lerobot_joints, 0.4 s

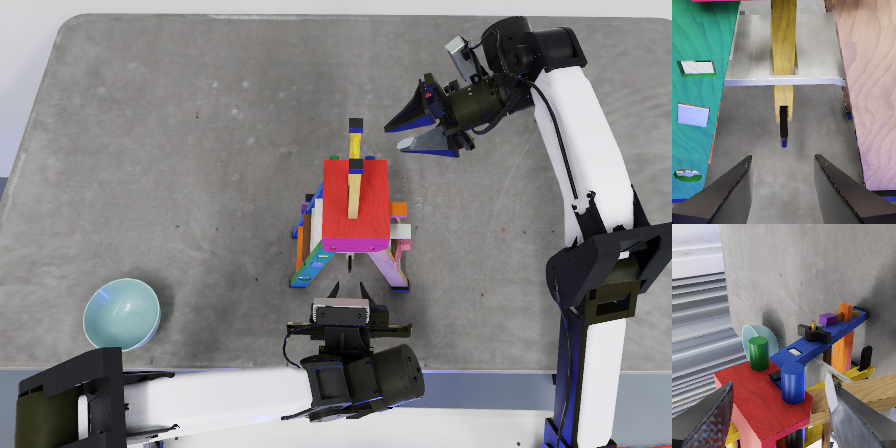R joints 12 130 136 -85 -59 16, 422 -67 234, -11 85 -52, -5 -53 -85, 47. L joints -77 98 56 -20 -59 -59, 232 0 118, 87 -1 -49, -1 -100 0, 30. Camera 13 15 839, 41 1 -91, 2 -100 0
{"right_j1.pos": 12.2, "right_j2.pos": 130.4, "right_j3.pos": 135.5, "right_j4.pos": -85.1, "right_j5.pos": -58.8, "right_j6.pos": 15.8, "right_grip.pos": 54, "left_j1.pos": -76.5, "left_j2.pos": 98.1, "left_j3.pos": 56.1, "left_j4.pos": -20.2, "left_j5.pos": -59.2, "left_j6.pos": -59.0, "left_grip.pos": 34}

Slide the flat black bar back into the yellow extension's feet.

{"right_j1.pos": 9.8, "right_j2.pos": 126.8, "right_j3.pos": 130.8, "right_j4.pos": -83.1, "right_j5.pos": -58.7, "right_j6.pos": 16.4, "right_grip.pos": 91, "left_j1.pos": -80.2, "left_j2.pos": 97.0, "left_j3.pos": 58.8, "left_j4.pos": -30.0, "left_j5.pos": -60.9, "left_j6.pos": -65.8, "left_grip.pos": 90}
